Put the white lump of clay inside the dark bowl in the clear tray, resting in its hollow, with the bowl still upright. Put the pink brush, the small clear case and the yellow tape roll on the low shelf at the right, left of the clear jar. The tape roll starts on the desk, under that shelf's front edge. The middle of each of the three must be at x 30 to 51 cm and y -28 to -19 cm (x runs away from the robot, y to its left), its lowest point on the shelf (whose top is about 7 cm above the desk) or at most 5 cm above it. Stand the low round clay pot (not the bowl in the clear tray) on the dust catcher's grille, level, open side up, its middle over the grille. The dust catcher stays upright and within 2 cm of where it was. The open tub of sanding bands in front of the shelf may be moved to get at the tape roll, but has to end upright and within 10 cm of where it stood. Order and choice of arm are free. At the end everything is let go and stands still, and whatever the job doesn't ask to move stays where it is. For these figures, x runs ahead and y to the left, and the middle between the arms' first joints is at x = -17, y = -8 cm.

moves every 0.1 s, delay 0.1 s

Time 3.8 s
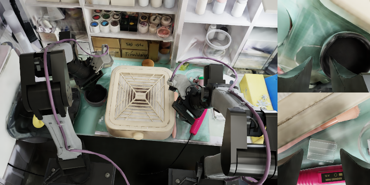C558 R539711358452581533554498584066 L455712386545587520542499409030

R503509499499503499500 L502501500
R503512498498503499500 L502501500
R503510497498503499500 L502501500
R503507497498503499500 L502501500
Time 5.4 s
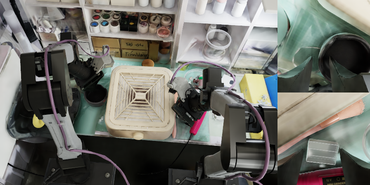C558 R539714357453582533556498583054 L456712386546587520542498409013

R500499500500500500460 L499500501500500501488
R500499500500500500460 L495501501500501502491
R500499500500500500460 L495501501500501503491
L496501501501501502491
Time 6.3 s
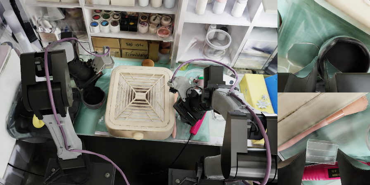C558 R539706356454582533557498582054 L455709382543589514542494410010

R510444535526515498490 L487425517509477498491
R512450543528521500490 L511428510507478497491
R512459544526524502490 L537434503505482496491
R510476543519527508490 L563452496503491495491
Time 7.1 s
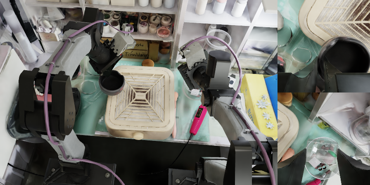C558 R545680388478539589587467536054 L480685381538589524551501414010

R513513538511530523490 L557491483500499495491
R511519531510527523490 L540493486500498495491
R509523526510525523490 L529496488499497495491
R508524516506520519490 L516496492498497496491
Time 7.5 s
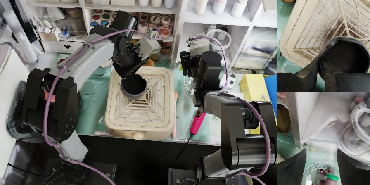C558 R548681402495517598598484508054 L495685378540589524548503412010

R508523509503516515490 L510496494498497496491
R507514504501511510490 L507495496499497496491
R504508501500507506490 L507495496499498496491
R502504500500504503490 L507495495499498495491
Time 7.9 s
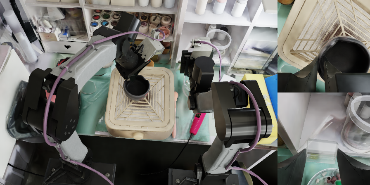C558 R549686404505515599600496496054 L495685377539589525549503413010

R501503500500503501490 L507495496499499495491
R501504500 L506495496499499495491
R500505500 L506494496499500496491
R500504500 L505495497500501497491
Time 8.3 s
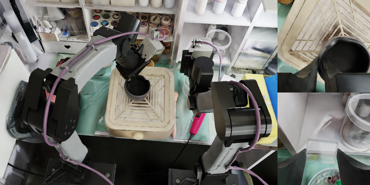C558 R550686404507514599600497494054 L496684377540588524551501414010

R500502500 L503496498
R501501500 L502498499
hold
hold
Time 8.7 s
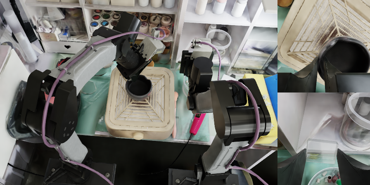C558 R550687404507515599600497493054 L497683376542587524550500413010

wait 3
R502501511499499497490 L502509497
R504502519499498495490 L504517495
R505498524500498494490 L504519493
R505494525502498494490 L501516495
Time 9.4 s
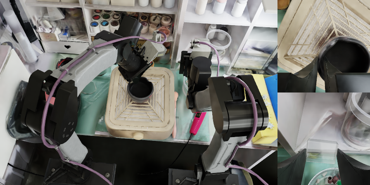C558 R550690408507517598600495494053 L499688374543587524549500413010

R505495522502498495490 L499512498
R506497520501498495490 L498511499
R505495518502498496490 L498510499
R505491515503499497490 L497506500
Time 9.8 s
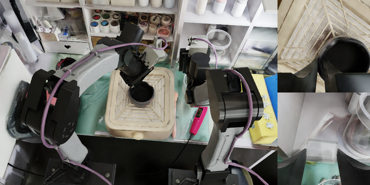C558 R550692412507518598600492495053 L500690374544587524549500413010

R504492513503499497490 L497506500
R504495512503499498490 L497506500
R504498512503499498490 L497506499
R505500512 L496507500
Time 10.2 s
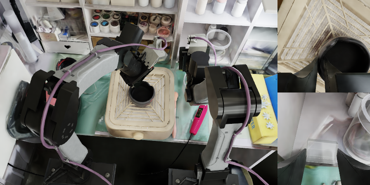C558 R550692414507516599599491495053 L500690374544586525549500413010

R505500510 L497506500
R505500507 L497506499
R505500506 L497506500
R505500505 L497506500
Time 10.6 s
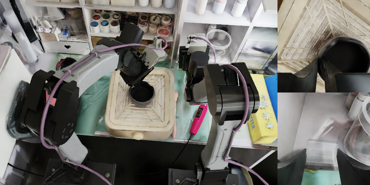C558 R550692415507515599599491495053 L500690374544586525549500413010

R504500505 L497506500
R504500505 L497506499
R504500504 L497506499
R503500503 L497505499
R502500501 L498505499
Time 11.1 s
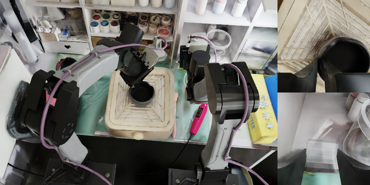C558 R551692416506515599599490495053 L500691374544586525550500413010

L498505499
L498505499
L498504499
L498504499
L498504499
L498504499
L498504499
L498504499
L498504499
R500500500500500500514 L498504499499500501521
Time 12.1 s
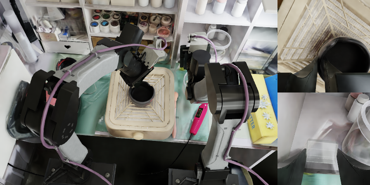C558 R551692416506515599599490496053 L500691374544586525550500413010

R500500500500500500513 L498504499499500501521
R500500500500500500511 L499502500499500500516
R499497501 L503494502
R498497501 L503494502
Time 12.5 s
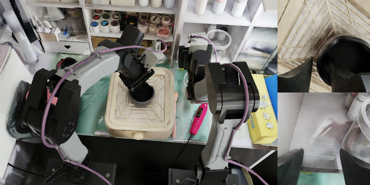C558 R552693416506516599599489496065 L498693374541588524551500414029

R498497501 L503494502
R499498501 L503494502
R498498501 L503494502
R498493493 L503494502
R498488486 L503495502
R498483472 L503495503
R498477461 L502495504
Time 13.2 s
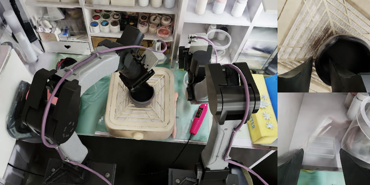C558 R552692413506516598599489496065 L499693373542588523550499413029

R503475449498502501500 L502495503
R508477441494503502500 L501497502
R517477433491506504500 L500487501
R524475429490509506500 L500476501
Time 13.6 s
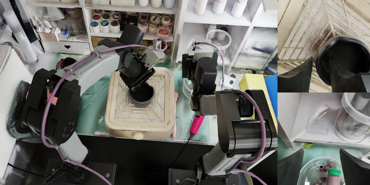C558 R553686394507527596599489496065 L499692373542588523550498413029

R528476426492512507500 L508462503504503499500
R527476427496513508500 L515455505507506498500
R523481427499514508500 L538465504507517501500
R521485427500515508500 L558478502507527504500
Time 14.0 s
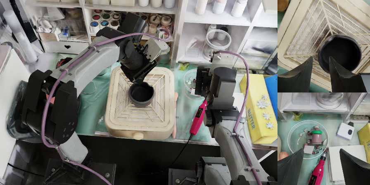C558 R563679367518539590598493483065 L504678375544586523545501411029

R516488435502515507500 L570503498504534508500
R513487443505514505500 L568520496503535512500
R509487460506511504500 L568528495504535512500
R508484472508510502500 L569530496506535511500
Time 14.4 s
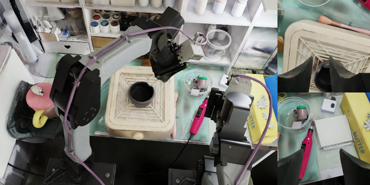C558 R568677345530541586595497469065 L529681373543590507507504400029

R503487485506506502500 L561528496507532509500
R501492493504503502500 L554527497508529508500
R502493497503503501500 L538521499508522506500
R501495497503502501500 L527517501507516504500
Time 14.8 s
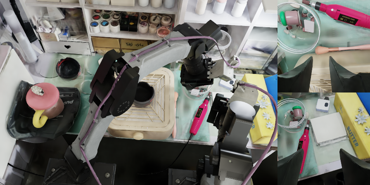C558 R568675342533538586594498465065 L550691370537593498472509404029

R500495497503502501500 L512510501505509503500
R500495497502502501500 L504505502503505503500
R501496498 L500503502502502503500
R501497499 L499503502502501502500
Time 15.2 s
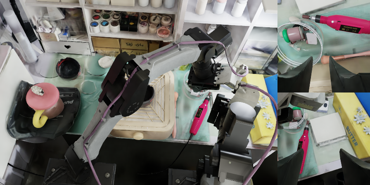C558 R569674342534537587593500464065 L553692371537593497467510406029

L498505501502500502500
L498506500502500503500
L498506500
L499505499
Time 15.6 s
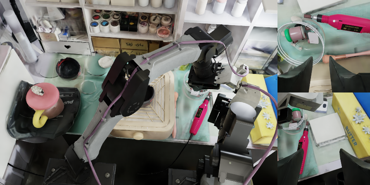C558 R569674342534537586593500463065 L552692371535594499466512407029

L499505499
L499505499
L499504499
L499503499
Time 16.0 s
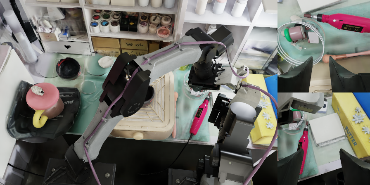C558 R569674342534537586593500463065 L552692371535594500466512407029

L499503498
L499503498
L499502499
hold
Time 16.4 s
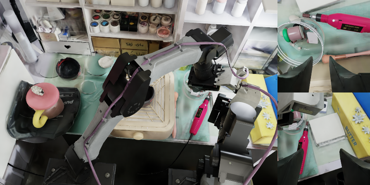C558 R569674342534537586593500463065 L552693371534594499466511407029

hold
hold
L499511501
L498520501
L496521500
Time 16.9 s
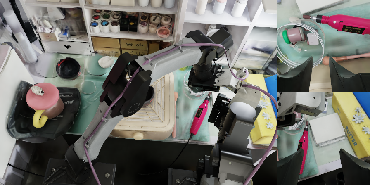C558 R569674342534537586593500463065 L552697371534594499466512407029

L497515501
L499511503
L498512503
L497509503
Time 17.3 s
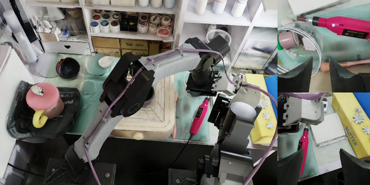C558 R569674342534537586593500463065 L552702371534594499466512407029

L497508503
L498508503
L499509503
L498510502
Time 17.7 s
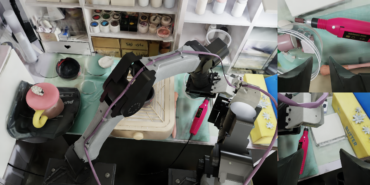C558 R569674342534537586593500463065 L552705371534594499466512407029

L498510502
L498507502
L498504503
L498501503
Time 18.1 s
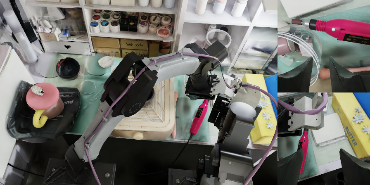C558 R569674342534537586593500463065 L552707371534594499466511407029

L498500503
L499500502
L499500502
L499500502
L499500502
L499500502
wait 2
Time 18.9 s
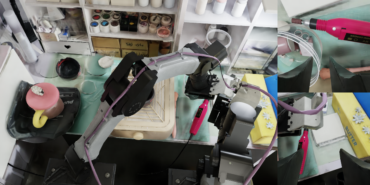C558 R569674342534537586593500463065 L552707372534594499466511407029

hold
hold
R500500500501500500482 L501500499499500499471
R500500500500500500482 L501500499499500499471
R500500500500500500490 L500500499499500500488
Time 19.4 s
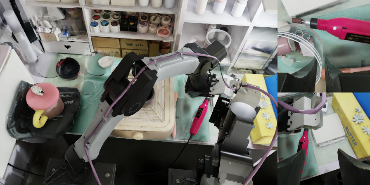C558 R569674342534536587593500463048 L552707372534594499466511407004

hold
hold
hold
L500488499
L500476499
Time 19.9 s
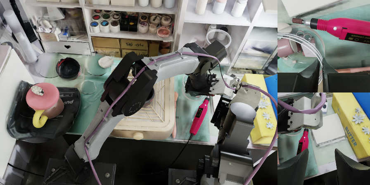C558 R569674342534536587593500463047 L551707371534594498466510407004

L503459502
L507445507503500496497
L501431509505500494497
L493425509505500494497
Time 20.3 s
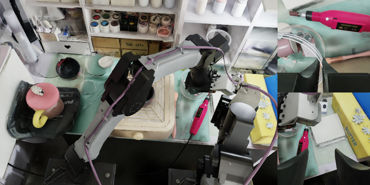C558 R569674342534536587593500463047 L549696370530595494465505406004

L471429508505500495497
L458432507507500493497
R500504512499499500500 L440440503507501493497
R501506523498498500500 L427449497506502494497
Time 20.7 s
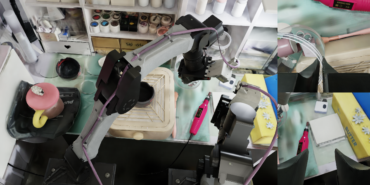C558 R569673342534536587593500464047 L536681371531595495468505405004

R501516544496496500500 L422461493505502495497
R501528558494495499500 L421469491504501496497
R496543564493494499500 L429476490504500497497
R492552561494495498500 L438480490505498497497
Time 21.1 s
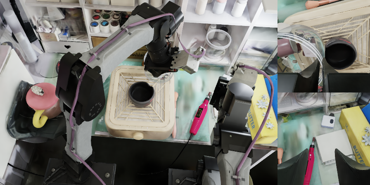C558 R568676367527534590596500471047 L506672370533595497473506404004

R487554557498495498500 L456485492505499497497
R485554554501495498500 L467488492504500498497
R478557548503493498500 L483490494504501498497
R472556544506491498500 L492491495503502498497
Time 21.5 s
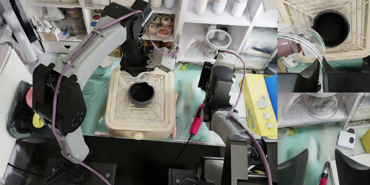C558 R563687389521525594598500479047 L496671369533594499476507403004

R464553528503489498500 L498490496504502498497
R460548515500488499500 L498490496504502498497
R466528507501490499500 L498490496503501498497
R473517505501492499500 L498490497503501498498
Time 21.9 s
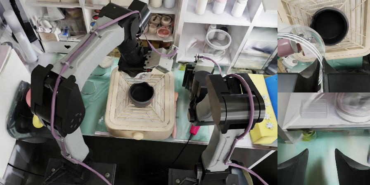C558 R550703398508521597600500491047 L496670368533594499474508404004

R486506502501495499500 L498491497503501498497
R493501501 L498495499
R498498500 L499498499
hold
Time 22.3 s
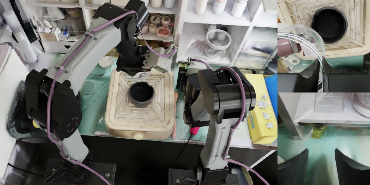C558 R547705398506521598600500494047 L496668368535594501474511404004

hold
hold
hold
hold
R499501499
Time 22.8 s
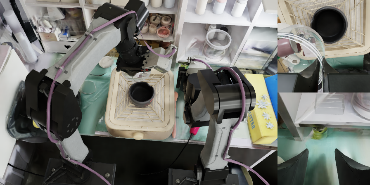C558 R547704399505520598600500495047 L496668368535594501474511404004

R500502499
R500502499
R500502498
R501501498
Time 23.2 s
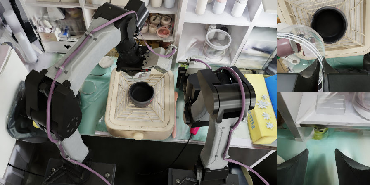C558 R547704399505519598600500495047 L495668368535594501474511404004

hold
R499505509
R498508520
R498509529
R499506530
R500505522
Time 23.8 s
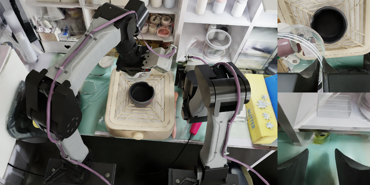C558 R546707406504520598600500496047 L495668368535594501474511404004

R502507517
R503509514
R504509513
R505507512
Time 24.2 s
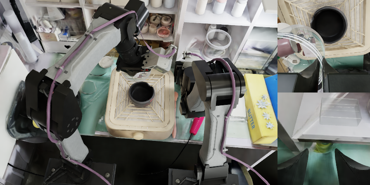C558 R545711410504521598600500497047 L495668368535594501474511404004

R505503511
R505503511
R506503511
R506504510
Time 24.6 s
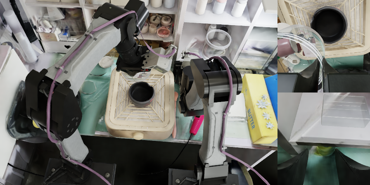C558 R544712413503520598600500497047 L495668368535594501474511404004

R506505507
R506505505
R506505503
R506505502
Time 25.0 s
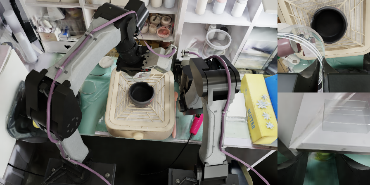C558 R544712414503519598600500497047 L495668368535594501474511404004

R506505502
R506505502
R505504501
R504504499
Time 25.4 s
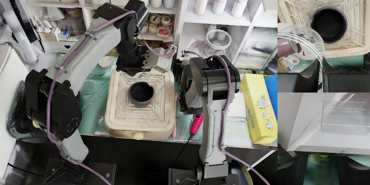C558 R545712415503518598600500497047 L495668368535594501474511404004

R504504499
R503504499
R503504499
R502504498
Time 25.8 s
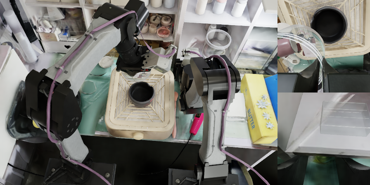C558 R545712415503518598600500497047 L495668368535594501474511404004

R502504498
R501503498
R502503498
R502503498
R502503498
R501503498
R501503498
R501503498
R501502498
R501502498
R501502499
R501502499
R501502499
R501502499
R501502499499501500460
R501502499499501500460
R501501499500501500469
R500501499500500500468
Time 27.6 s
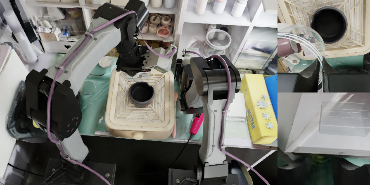C558 R545712415503518598600500497032 L495668368535594501474511404004

R501501499499500500468
R500497492
R500490486
R499481477
R497472471
